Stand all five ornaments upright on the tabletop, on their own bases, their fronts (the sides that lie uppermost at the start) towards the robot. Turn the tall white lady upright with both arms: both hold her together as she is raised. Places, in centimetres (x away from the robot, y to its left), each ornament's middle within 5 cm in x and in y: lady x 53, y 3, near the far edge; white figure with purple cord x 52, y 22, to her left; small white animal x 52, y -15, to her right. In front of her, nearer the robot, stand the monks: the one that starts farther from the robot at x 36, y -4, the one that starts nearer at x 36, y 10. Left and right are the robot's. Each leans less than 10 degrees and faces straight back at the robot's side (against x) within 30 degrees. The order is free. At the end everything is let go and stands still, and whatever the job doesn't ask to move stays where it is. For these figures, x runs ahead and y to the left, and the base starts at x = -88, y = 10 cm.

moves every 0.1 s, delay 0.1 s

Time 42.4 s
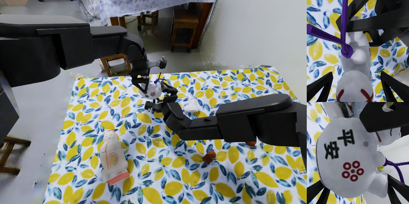C560 R505631346464512593535410525087e575577294 L491624343518595474496475403078e436540313

L504501499
L503499501
L503498501
L502498502
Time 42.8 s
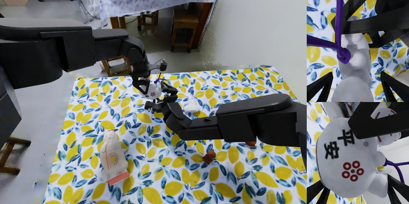C560 R505631346464512593535410525087e575577294 L491626342518595474496474403078e436541313

L503497501
L502497501
L503497501
L502497501500500499460
L502497501500500500460
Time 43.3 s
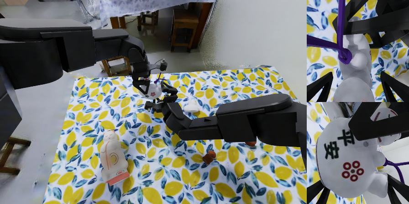C560 R505631346464512593535410525087e575577294 L491626343519595474496475403072e436541313

L501498500500500500460
L501498500500500499460
L501498499500500499460
L501498499500500500460
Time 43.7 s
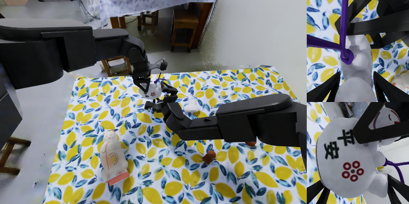C560 R505631346464512593536410525087e575577294 L492626343519595475497475403054e437541313

L500498500
hold
hold
L500498500
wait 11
R499499500500500499515
R500499500500500499515
R499499499500500500514
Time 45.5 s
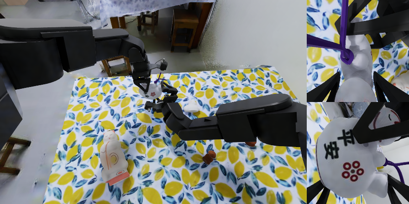C560 R505631346465512593536410525092e575577294 L492626343519595475497475403054e436541313

R499499498
R499500499
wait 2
R500498496
R502498492
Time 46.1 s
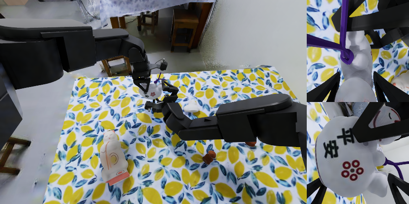C560 R505631346465512593535410525099e575577294 L492626343519595475497475403054e436541313

R505498486 L500502503501499499490
R508498481 L499504508503497498490
R510499479 L495510517507493496490
R509500478e518505489 L492514524510491494490
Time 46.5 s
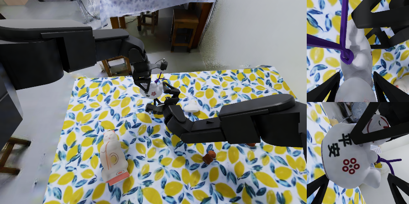C560 R507629342465511593535409524099e577577293 L493627345522595479497479402054e436542312

R507501482497500500500e517505488 L489516527511489493490
R510503487495503502500 L484518530512487494490
R510501495492506502500 L485518526510488494490
R511501499487510503500 L488518522508490495490
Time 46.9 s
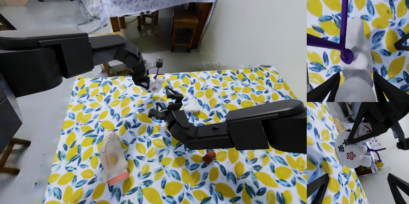C560 R509630336467514593536410526099e582578290 L492633355534594498508495400054e433546311

R512500500484511504500 L491521515504493498490
R512497501485511504500 L492523509502496500490
R513496503485511504500 L495519505
R512494505485512505500 L500514501
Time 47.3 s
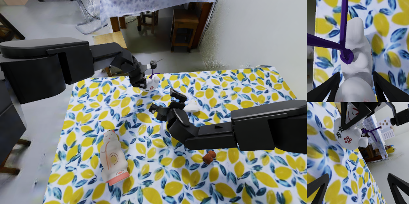C560 R514633335481534592544419539099e585577290 L488641360538592507516501401054e434550309

R513494505486512504500 L499508501
R512495504486511504500 L495505502
R513495504485511504500 L495502502
R513494505485512504500 L496501502
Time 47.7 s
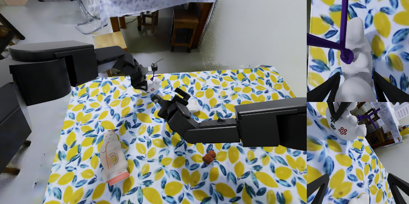C560 R519634336494554584554431548099e587575291 L489644360538592507517501401054e437552309

R512494506486512504500 L496501502
R512495506486512504500 L496501502
R512495505487511503500 L498500501
R511494506490509503500
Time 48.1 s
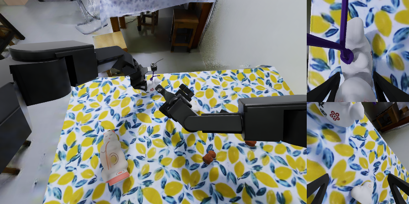C560 R524635336504572570566445552099e589572292 L489644360538592507517501401054e437552309

R509494505492507503500
R510495504492507502500
R510496504491508502500
R509495505491508502500
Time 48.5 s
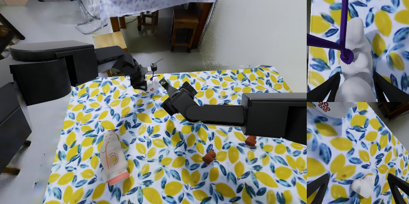C560 R527636337509581558573455552099e591571292 L489644360537592507517501401054e437552309

R507495506494506502500
R505495506499503501500
R505497504
R505499503
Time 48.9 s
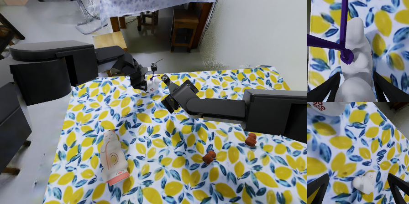C560 R528635337510585552576460551099e591570293 L489644360537593507517501401054e437552309

R505499502
R505499502
R504499502
R503498502
R501498502
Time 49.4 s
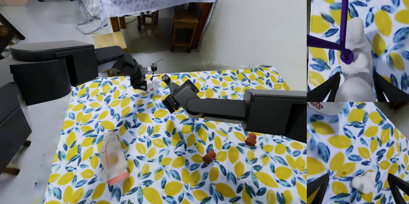C560 R529635337510585552576460551099e592570292 L489644360537593507517501401054e437552310

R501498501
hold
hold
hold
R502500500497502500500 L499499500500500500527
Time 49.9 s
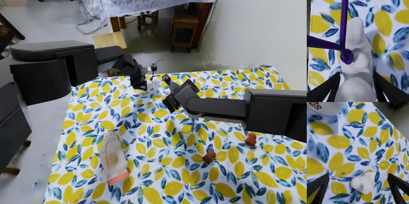C560 R529635338510585552576460550099e592570293 L489644360537593507517501401054e437552310

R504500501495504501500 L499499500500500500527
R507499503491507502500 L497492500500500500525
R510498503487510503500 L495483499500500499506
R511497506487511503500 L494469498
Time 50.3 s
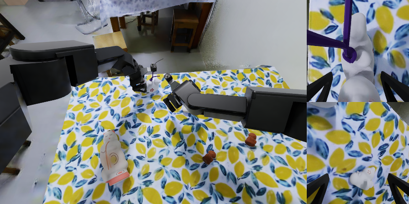C560 R531636337512591541581467549099e592569293 L487644360535594507517501401079e436551309

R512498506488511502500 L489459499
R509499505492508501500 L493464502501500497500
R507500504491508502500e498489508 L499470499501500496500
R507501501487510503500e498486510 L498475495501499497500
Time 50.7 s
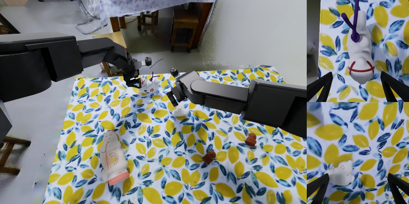C560 R535636337513597522588478542099e593567294 L481635360534594507518501402079e426546308

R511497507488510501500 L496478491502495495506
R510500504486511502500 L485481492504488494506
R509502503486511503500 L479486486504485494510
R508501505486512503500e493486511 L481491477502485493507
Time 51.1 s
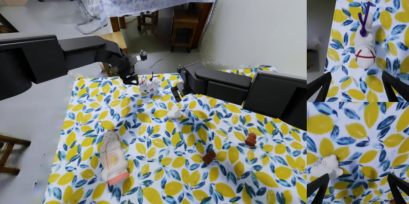C560 R541637337513599500594488532099e593563296 L476628360535592517532506405085e415545304

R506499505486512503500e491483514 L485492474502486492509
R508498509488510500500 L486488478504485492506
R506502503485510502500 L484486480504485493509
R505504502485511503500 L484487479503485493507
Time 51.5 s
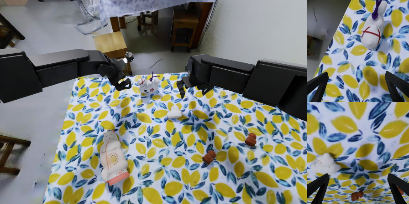C560 R546637338507597477598497517099e592558300 L465627355534589531555508417095e400547293

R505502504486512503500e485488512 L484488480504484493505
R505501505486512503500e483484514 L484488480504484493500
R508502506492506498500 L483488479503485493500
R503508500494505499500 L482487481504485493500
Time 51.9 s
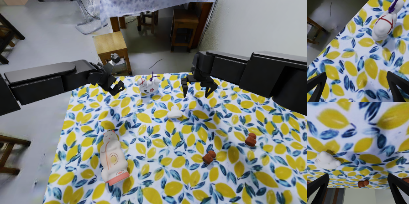C560 R549637339497591458600504501099e588555303 L456625350529585544575508435099e390549282

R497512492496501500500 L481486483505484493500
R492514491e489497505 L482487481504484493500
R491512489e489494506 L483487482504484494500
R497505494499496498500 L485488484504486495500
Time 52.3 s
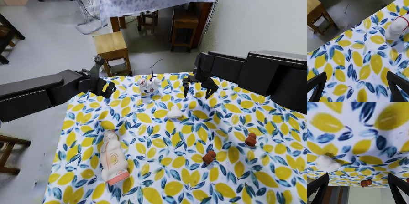C560 R550641337494588454600505496099e586554304 L445623345521580556590506457099e383550273

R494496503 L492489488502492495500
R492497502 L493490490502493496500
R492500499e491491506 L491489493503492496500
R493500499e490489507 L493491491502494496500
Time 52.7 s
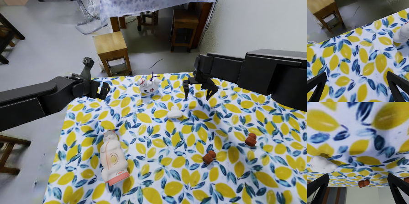C560 R550642337495588454600505497099e585553305 L440621341515577562596504472099e380550268

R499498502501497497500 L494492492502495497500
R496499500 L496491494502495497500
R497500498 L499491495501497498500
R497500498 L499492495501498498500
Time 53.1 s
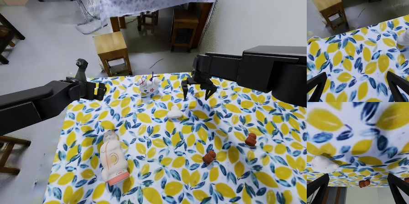C560 R550641337497589454600504499099e583551307 L436620339512576564598502480099e379551265

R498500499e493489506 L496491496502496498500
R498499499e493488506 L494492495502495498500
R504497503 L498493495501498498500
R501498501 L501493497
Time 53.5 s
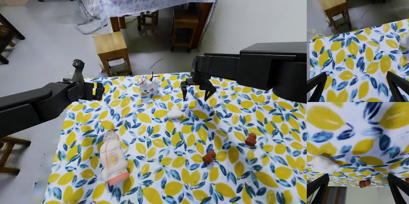C560 R549642337497588453600503500099e581549308 L434620338509575566599501485099e378551264

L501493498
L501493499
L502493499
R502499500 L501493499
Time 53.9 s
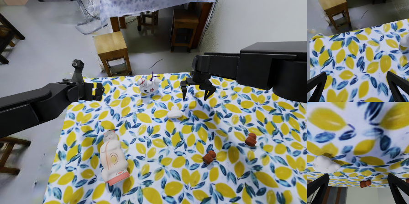C560 R549642337496589454600504499099e581549308 L434620338509575566599501485099e378551263

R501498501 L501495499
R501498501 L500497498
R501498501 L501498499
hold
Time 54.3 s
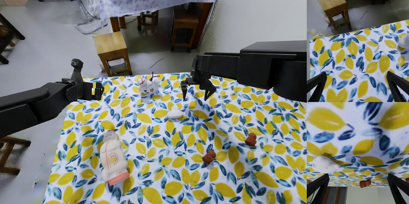C560 R549642337496589454600504499099e581549308 L435618338510574566599500485099e378551263

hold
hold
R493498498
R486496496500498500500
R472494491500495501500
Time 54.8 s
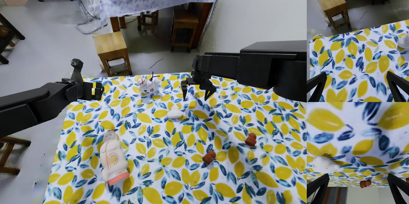C560 R549642337497589454600503498099e580548308 L435618338510574566599500485099e378551263

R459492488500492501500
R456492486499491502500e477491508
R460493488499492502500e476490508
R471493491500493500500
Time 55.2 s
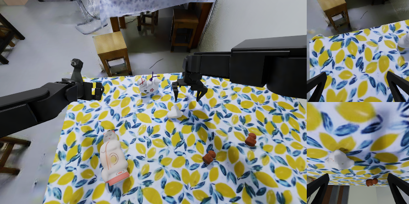C560 R537640334498588453600504504099e575547310 L435618338510574566599500485099e378551263

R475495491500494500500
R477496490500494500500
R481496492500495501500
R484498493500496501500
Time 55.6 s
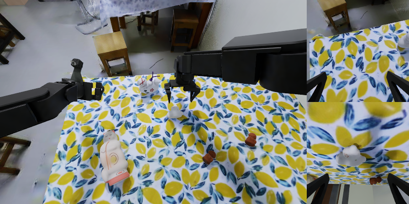C560 R530638332501588453600504509099e570546312 L435618338510574566599500485099e378551263

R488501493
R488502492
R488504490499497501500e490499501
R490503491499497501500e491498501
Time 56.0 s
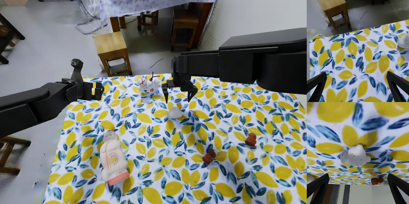C560 R527639331501589454599504510099e568546312 L435618338510574566599500485099e378551263

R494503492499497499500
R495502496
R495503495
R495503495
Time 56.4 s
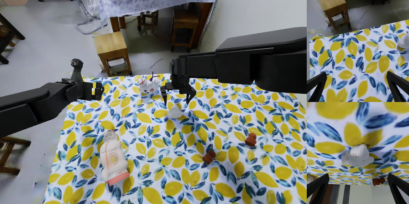C560 R526640329502588453599504510099e567546312 L435618338510574566599500485099e378551263

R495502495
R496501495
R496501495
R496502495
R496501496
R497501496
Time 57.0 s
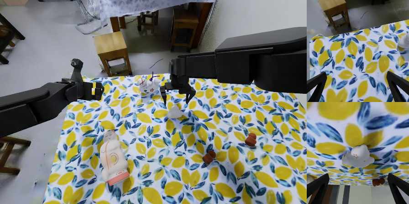C560 R525640330502589454599504511099e566546312 L435618338510574566599500485099e378551263

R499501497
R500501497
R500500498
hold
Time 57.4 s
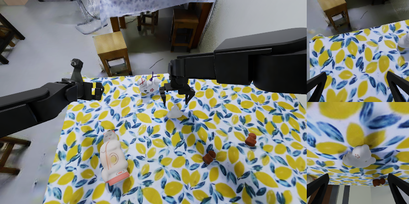C560 R525640329502589454599504512099e566546312 L435618338510574566599500485099e378551263

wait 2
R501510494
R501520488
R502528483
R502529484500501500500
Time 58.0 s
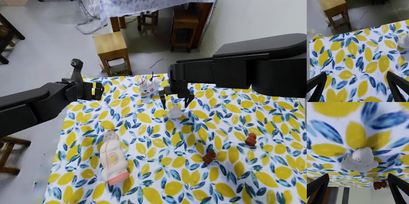C560 R525646325502589454599504513099e566549311 L435618338510574566599500485099e378551263

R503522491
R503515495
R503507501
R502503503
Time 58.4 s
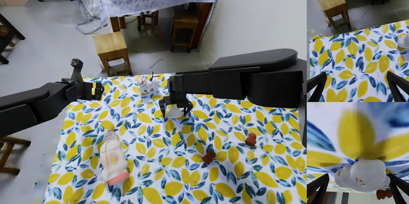C560 R525654320502588453599504512099e565556309 L435618338510574566599500485099e378551263

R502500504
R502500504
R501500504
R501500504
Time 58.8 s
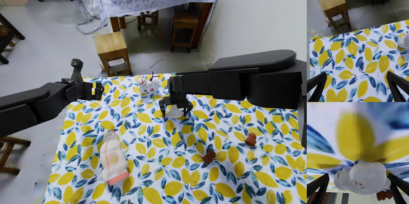C560 R525655320502589454599504512099e565556308 L435618338510574566599500485099e378551263

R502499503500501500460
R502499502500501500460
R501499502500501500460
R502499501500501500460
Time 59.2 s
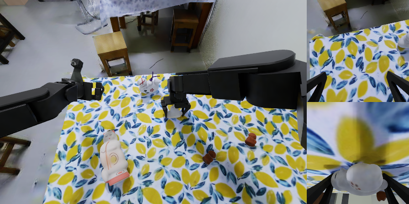C560 R525655321502589454599504512080e565556308 L435618338510574566599500485099e378551263

R501499501500501500460
R501499501500501500460
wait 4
R501494500
R501489500
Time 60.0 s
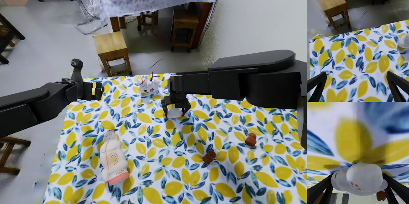C560 R525655321502589454599504512080e565556309 L435618338510574566599500485099e378551263

R502480502
R504473504
R508468513
R510469515
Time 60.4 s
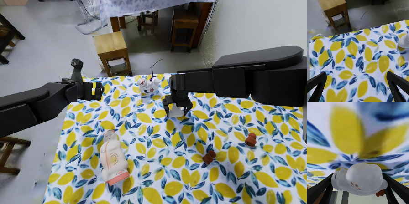C560 R527651321503588453599503511080e567554309 L435618338510574566599500485099e378551263

R506480509
R501488504
R497492500
R497492500
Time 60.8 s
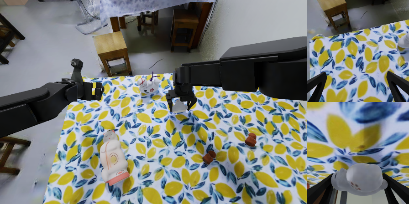C560 R530646324503589454599502511080e570549310 L435618338510574566599500485099e378551263

R496492500
R496492500
R498493502
R499495502
R501497501
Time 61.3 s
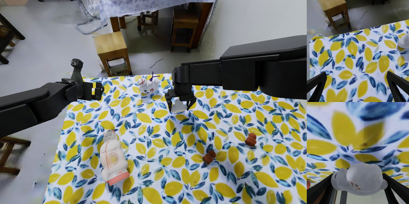C560 R529645324502589454599504512080e571549311 L435618338510574566599500485099e378551263

hold
hold
hold
hold
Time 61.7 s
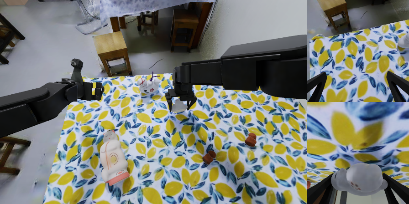C560 R529645324502589454599504511080e571548310 L435618338510574566599500485099e378551263

hold
R503499503503500500490
R507500506506500500490
R516501512512499501490
R523503517517499502490
R526502517518500502490
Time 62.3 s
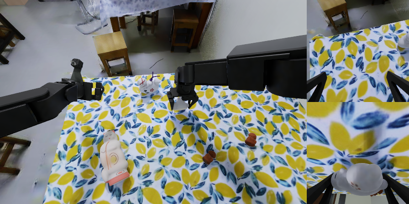C560 R533645328500594466599504512080e576548310 L435618338510574566599500485099e378551263

R525502517518500501490
R522502515518499502490
R522504514517499502490
R524505514517499502490
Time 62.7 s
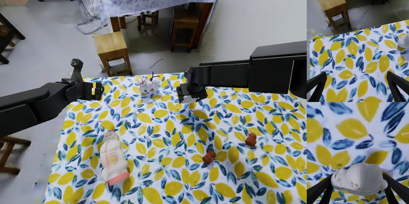C560 R543645338498600494599503512080e588546306 L435618338510574566599500485099e378551263

R524508512517499501490
R523509509516499502490
R522508511516499502490e523513482
R524507512516500501490
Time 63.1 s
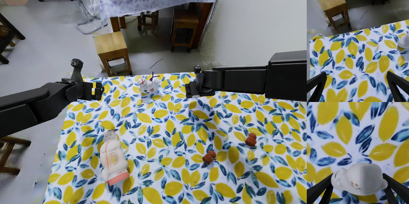C560 R552646347495598521599502514080e598547301 L435618338510574566599500485099e378551263

R524508512516501502490
R525508513517500502490
R527507515517500501490
R531508516517501500490
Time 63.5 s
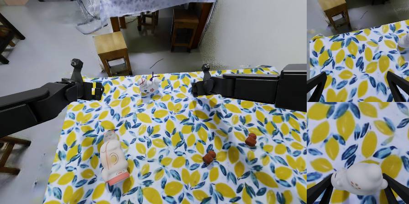C560 R560646354490588546599502516080e605551295 L435618338510574566599500485099e378551263

R533508517517502500490
R534509517517502500490
R534509517517502500490
R535509517517502499490
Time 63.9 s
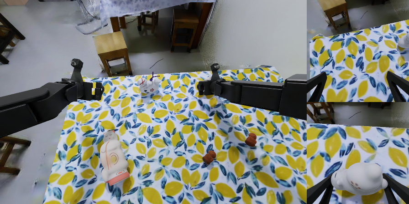C560 R568646363487572568599502516080e608555291 L435618338510574566599500485099e378551263

R536508517517502499490
R526509508509502498490
R522510507508502498490
R514507509511500500490
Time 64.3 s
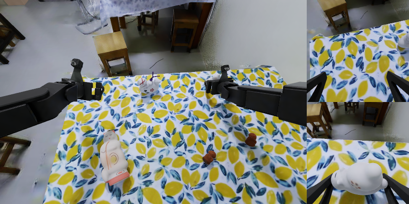C560 R579646370488556582599500515080e608559288 L435618338510574566599500485099e378551263

R515510507507501499490
R509517501503501498490
R502517500
R497520498
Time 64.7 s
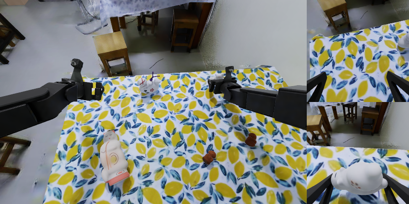C560 R584647373489547588599499513080e606563288 L435618338510574566599500485099e378551263

R497517497500499499490
R500513498
R500513496
R497514496
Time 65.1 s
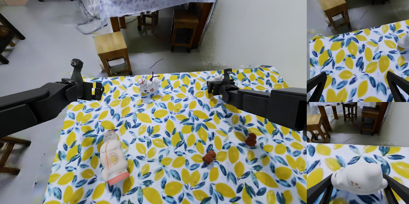C560 R585651374489546588599499513080e603566289 L435618338510574566599500485099e378551263

R495516495
R495514495
R497510495
R497507496
